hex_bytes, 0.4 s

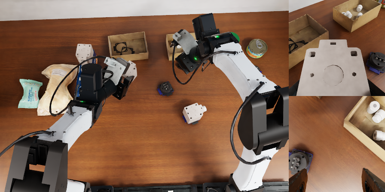R 136 773 442, -29 90 31, 74 0 68, 60. L -75 762 380, 51 52 69, 81 -3 -58, 54. Camera 900, -1 93 36, 100 1 0

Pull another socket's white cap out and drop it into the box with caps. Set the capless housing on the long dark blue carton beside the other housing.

6915A775879D69297260C74D5A469FA047EA6EA968
